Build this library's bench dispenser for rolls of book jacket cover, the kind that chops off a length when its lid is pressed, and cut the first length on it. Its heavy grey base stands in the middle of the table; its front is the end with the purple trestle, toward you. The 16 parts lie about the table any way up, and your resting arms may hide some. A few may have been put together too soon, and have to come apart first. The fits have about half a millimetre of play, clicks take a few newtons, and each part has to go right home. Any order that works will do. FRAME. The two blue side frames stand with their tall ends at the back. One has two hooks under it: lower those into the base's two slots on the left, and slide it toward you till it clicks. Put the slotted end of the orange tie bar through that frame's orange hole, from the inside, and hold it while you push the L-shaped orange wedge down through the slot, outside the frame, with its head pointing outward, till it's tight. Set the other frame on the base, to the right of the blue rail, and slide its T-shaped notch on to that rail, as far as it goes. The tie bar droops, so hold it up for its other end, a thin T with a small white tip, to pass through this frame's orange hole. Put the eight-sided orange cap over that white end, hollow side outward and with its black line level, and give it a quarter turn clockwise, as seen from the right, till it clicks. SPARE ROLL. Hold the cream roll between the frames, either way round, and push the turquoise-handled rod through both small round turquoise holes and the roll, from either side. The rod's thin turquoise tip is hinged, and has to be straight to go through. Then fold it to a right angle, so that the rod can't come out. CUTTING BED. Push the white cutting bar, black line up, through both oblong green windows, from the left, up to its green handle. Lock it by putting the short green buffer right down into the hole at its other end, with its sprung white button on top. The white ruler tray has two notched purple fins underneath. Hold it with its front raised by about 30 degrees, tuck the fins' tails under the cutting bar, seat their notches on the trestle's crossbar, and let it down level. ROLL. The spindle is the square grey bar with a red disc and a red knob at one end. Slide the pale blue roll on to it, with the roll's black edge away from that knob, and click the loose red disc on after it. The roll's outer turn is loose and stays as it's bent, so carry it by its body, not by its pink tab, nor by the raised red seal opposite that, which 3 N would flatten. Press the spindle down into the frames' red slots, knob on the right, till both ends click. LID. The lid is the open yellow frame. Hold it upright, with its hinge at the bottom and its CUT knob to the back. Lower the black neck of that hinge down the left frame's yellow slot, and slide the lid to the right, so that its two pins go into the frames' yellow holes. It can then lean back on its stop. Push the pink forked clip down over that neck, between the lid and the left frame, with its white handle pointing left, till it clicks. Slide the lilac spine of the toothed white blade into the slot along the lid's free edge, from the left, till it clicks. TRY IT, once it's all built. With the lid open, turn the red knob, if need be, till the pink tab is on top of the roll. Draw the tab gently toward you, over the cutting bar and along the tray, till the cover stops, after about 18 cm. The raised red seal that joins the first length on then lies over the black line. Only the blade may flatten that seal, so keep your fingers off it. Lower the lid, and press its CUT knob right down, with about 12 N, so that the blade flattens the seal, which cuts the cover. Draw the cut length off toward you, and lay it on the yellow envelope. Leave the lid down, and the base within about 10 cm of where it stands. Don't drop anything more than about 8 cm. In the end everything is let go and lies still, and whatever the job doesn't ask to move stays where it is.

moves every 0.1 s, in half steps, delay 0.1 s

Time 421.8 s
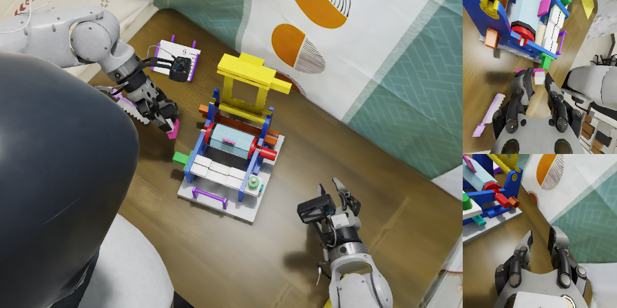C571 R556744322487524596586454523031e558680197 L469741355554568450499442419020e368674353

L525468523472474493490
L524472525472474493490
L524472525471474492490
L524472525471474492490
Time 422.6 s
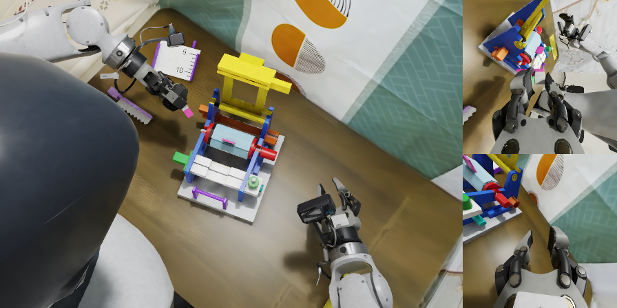C571 R556744322487524596586454523031e558680197 L478732363578540452517412455020e368678352

L524476525472474493490
L523476523472474493490
L523478523471474492490
L523480523471474492490
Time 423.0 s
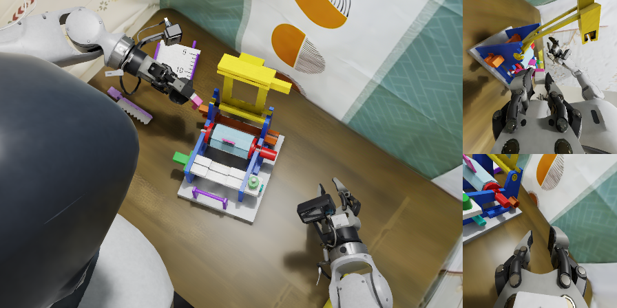C571 R556744322487524596586454523031e558680197 L482728368588527461519404478020e368680350

L524482522471474492490
L524482522471476492490
L524482519471476492490
L524484522472476493490
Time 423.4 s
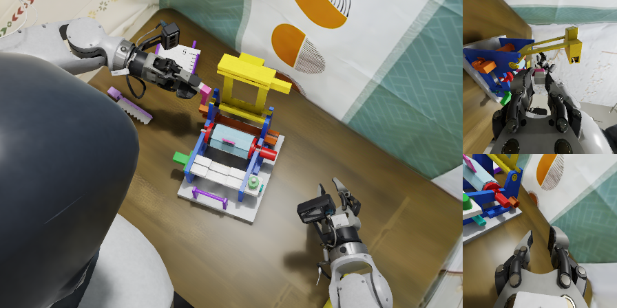C571 R556744322487524596586454523031e558680197 L487726373595515474517401503020e367683349

L520488517475478494490
L514488512484486495490
L513494508486490495490
L514496509489488496490
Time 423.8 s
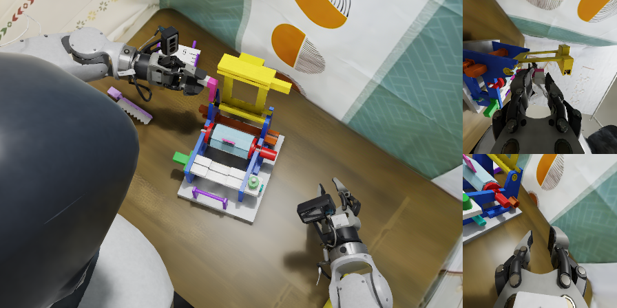C571 R556744322487524596586454523031e558680197 L489725375598509484513403520020e367686347

L512500506490490497490
L508500501495496496490
L509502498
L507502500
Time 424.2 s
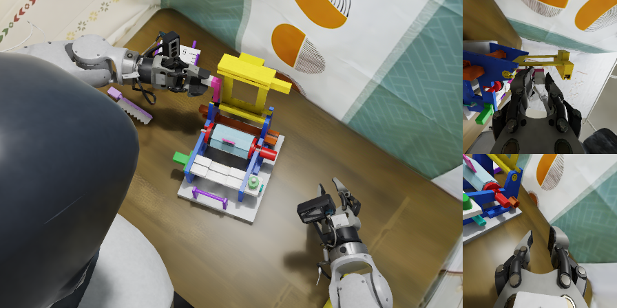C571 R556744322487524596586454523031e558680197 L491727375599508487511404524020e367687346

L504498502
L502496503
L502494503
L502494503
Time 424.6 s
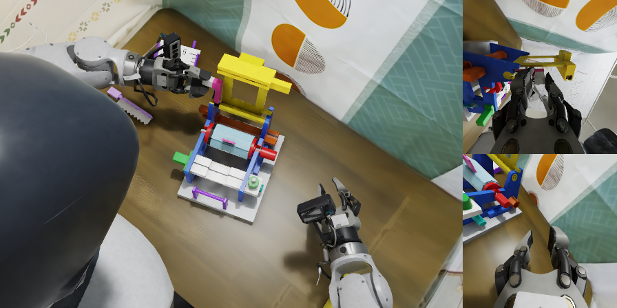C571 R556744322487524596586454523031e558680197 L491728375599507487510404524020e368688346

L502494503
L502494503
L502496503
L501496502
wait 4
L498494504500498500490
L498488507
L498492504499498498490
hold
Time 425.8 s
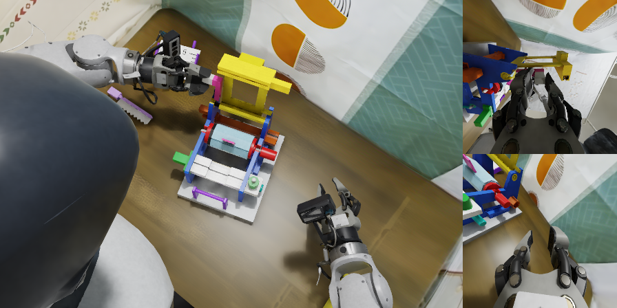C571 R556744322487524596586454523031e558680197 L491726376599507489509403524020e368688346

L500508497
L501512494
L501512494
L499508496
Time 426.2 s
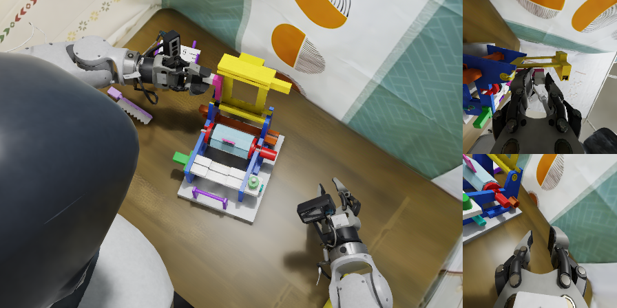C571 R556744322487524596586454523031e558680197 L491726376599506489508403524020e368688346

L499506498
L499506498
L499506498
L500506497
L499504496
hold
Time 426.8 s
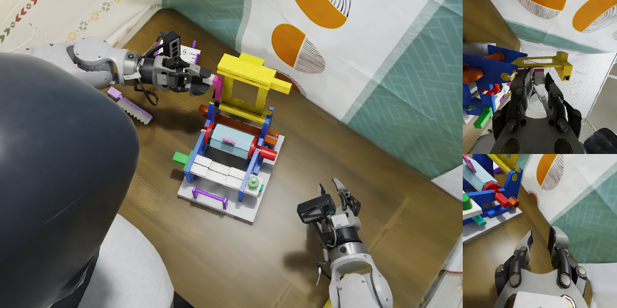C571 R556744322487524596586454523031e558680197 L491727376599506489509403524020e368688346

hold
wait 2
L500506500
L499510498
L499512496
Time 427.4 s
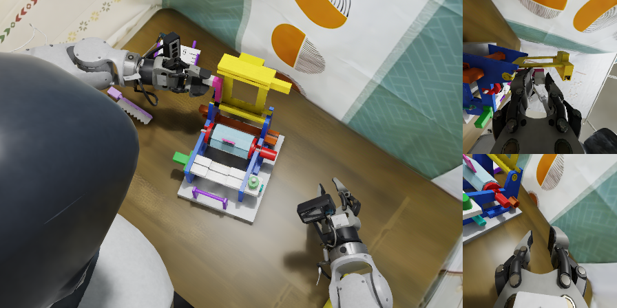C571 R556744322487524596586454523031e558680197 L491728375599506489509403525020e368689346

L499512496
L500512497498500501490
L500512497
L500508497
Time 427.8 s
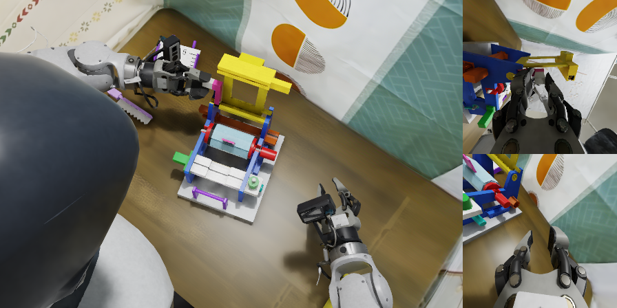C571 R556744322487524596586454523031e558680197 L491730375599507489509404525020e368689346

hold
hold
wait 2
L500504500
L499506498
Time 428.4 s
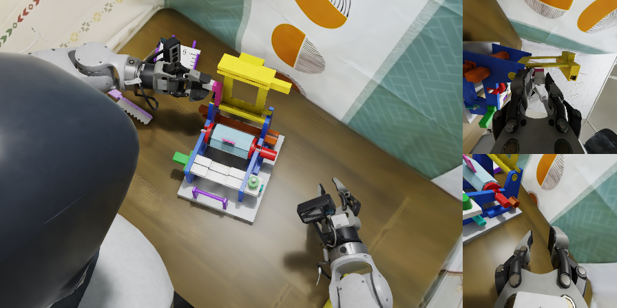C571 R556744322487524596586454523031e558680197 L491731374599507489509404525020e368690345

L499508498497498500490
L500510497
L500506497
L499504498
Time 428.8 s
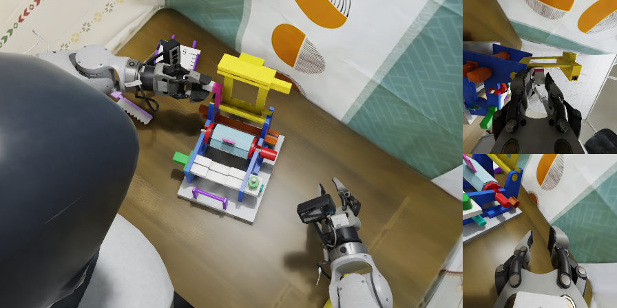C571 R556744322487524596586454523031e558680197 L491732374599506490508404526020e369690345

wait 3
L499506498
L499510498
L499512496
L499514496
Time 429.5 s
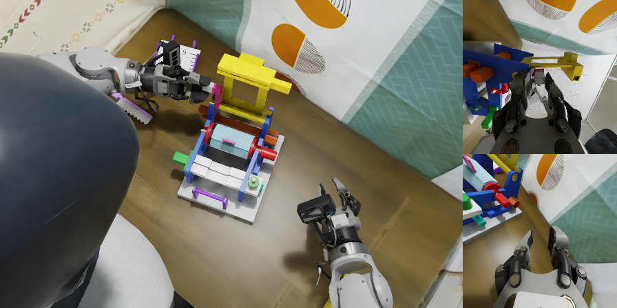C571 R556744322487524596586454523031e558680197 L491733374599506490509404526020e369691345

L499510498
L499504498
hold
hold
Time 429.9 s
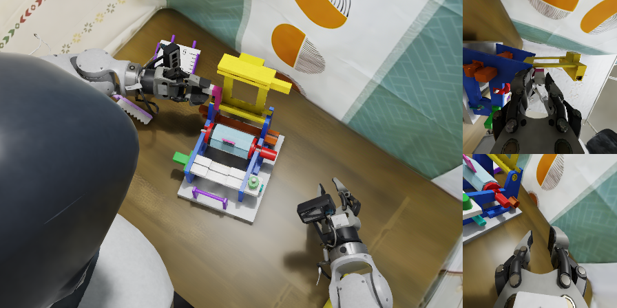C571 R556744322487524596586454523031e558680197 L491734373599506490509404526020e369691345

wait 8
R496498501500494493492 L500500500500500500515
R493498500501488484492 L500500500500500500515
R492496499500484477494 L494500502500500500512
R490496497501482474500 L488496504
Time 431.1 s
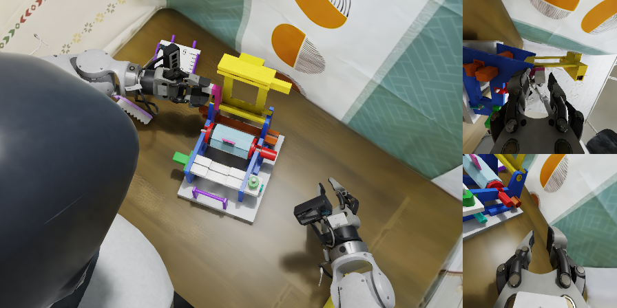C571 R554743322482525595578445529024e558680198 L490735373599507490509404526034e368691344

R490494497503480470500 L468496504503502500500
R490494497501480469500 L454494502506502501500
R493494498501480472500 L459502496514508505500
R492494499501480472500 L474508482522514506500
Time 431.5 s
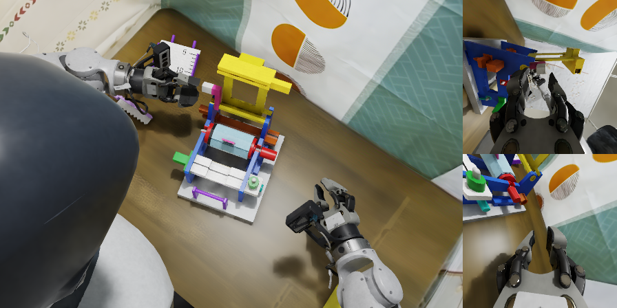C571 R551742322473529592559430539024e559678198 L482736373599510486512403521034e365689344

R492496499503480470500 L490512477526518505500
R490494497503480470500 L496514475529520508500
R490494497501480472500 L499516478530520507500
R489492498501480472500 L497514480532520506500
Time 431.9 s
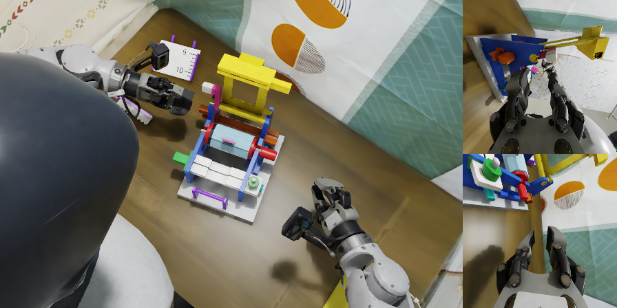C571 R549741321467534588536419546024e559677199 L481739367595519475519402498034e364686345

R489492498503480470500 L496520481530520507500
R489492498503480470500 L495518484529520505500
R489494498501480472500 L492518486529520505500
R489492498503480470500 L489518488530522507500
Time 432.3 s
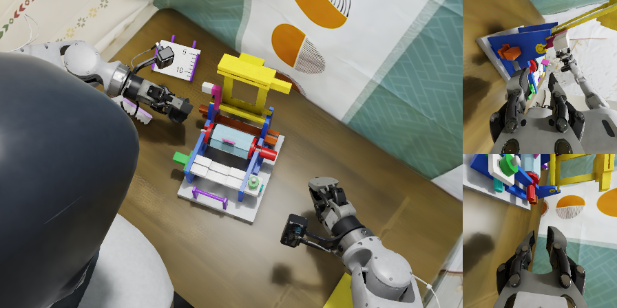C571 R547740321462541583510413548024e560676199 L479744362589531467522406473034e365685347

R489492498503480470500 L487518490530522507500
R486492498501478472500 L487518492529522505500
R486492498501478472500 L484520495529522505500
R487492500503480470500 L482522496530522507500
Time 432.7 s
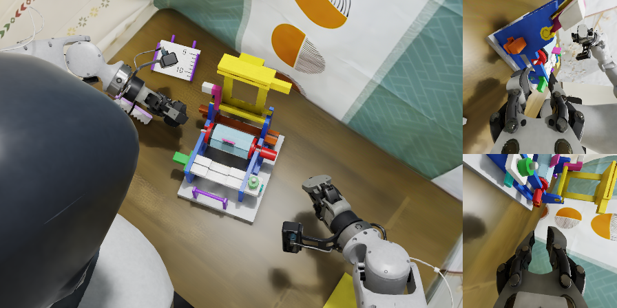C571 R544739321459549577483413546024e561674199 L475750360581544461521416450034e366683348

R489494498502484476500 L479522498529522508500
R492494499501486482500 L478520501528524507500
R494496499500492490500 L476520505528524507500
L475520507528524507500
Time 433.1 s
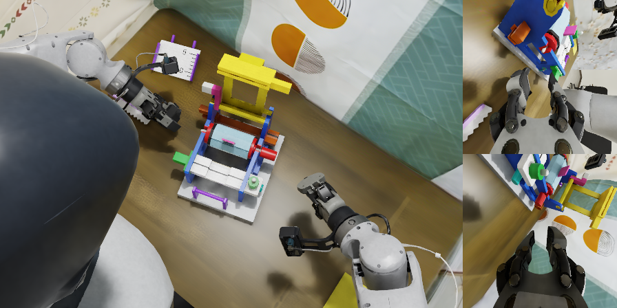C571 R543738320459554574467416543024e561674200 L470755359571557458515430430034e366681349

L472520509528524507500
L471520512526524508500
L469520516526526508500
L468518517527526509500
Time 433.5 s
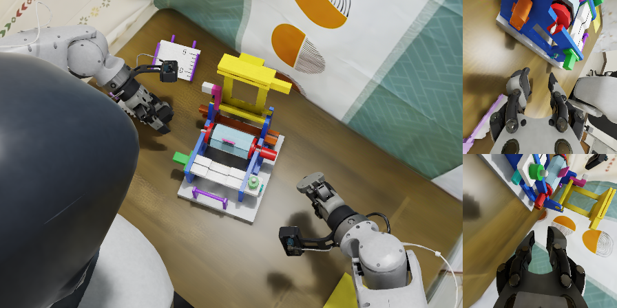C571 R542738320459554574467416543024e561673200 L463761360558569458504446416034e367680350

L467518520526524511500
L466516521524526509500
L465516527526526511500
L463514531526524511500
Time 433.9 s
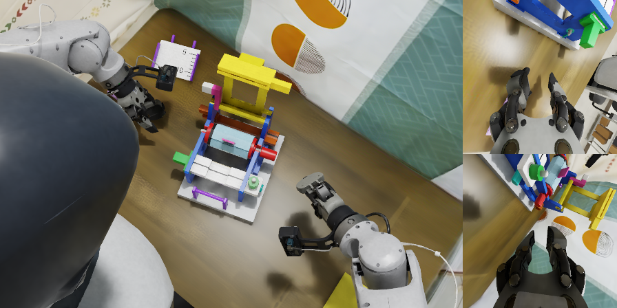C571 R542738320459554574467416543024e561673200 L455766364544582463491463408034e367678351

L461510532526524511500
L460510533524526512500
L459508539524526512500
L459508541524524512500
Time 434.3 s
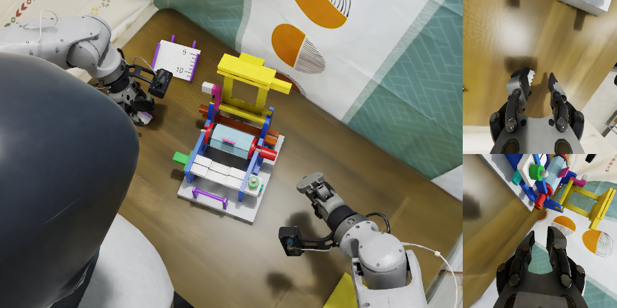C571 R542738320459554574467416543024e561673200 L446769371530591471475478406034e367676352

L458504544522524513500e503478510
L458502544522526516500e506476511
L454498552525526516500
L457496550524522515500
